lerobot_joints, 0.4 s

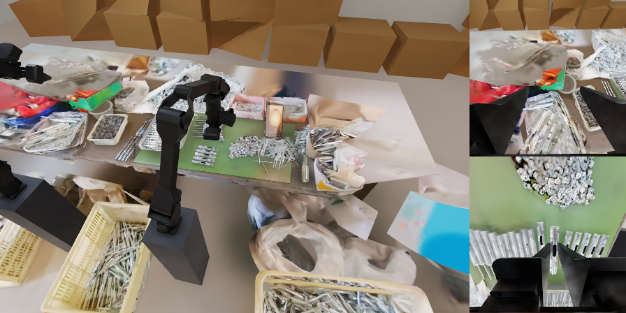R joints -8 121 98 -71 0 75, 386 -367 53, -6 0 -100, -99 -12 6, 10. L joints 0 71 73 -44 0 1, 355 311 263, 75 0 -66, 0 -100 -1, 85. Camera -261 -587 723, 63 13 -76, 21 -98 0
{"right_j1.pos": -8.2, "right_j2.pos": 120.6, "right_j3.pos": 98.1, "right_j4.pos": -70.7, "right_j5.pos": 0.4, "right_j6.pos": 74.9, "right_grip.pos": 12, "left_j1.pos": -0.2, "left_j2.pos": 70.6, "left_j3.pos": 73.0, "left_j4.pos": -43.8, "left_j5.pos": -0.2, "left_j6.pos": 0.5, "left_grip.pos": 99}

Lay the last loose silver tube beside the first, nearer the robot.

{"right_j1.pos": -8.0, "right_j2.pos": 121.0, "right_j3.pos": 98.1, "right_j4.pos": -70.3, "right_j5.pos": 0.3, "right_j6.pos": 75.2, "right_grip.pos": 3, "left_j1.pos": -0.2, "left_j2.pos": 70.6, "left_j3.pos": 73.0, "left_j4.pos": -43.8, "left_j5.pos": -0.2, "left_j6.pos": 0.5, "left_grip.pos": 99}
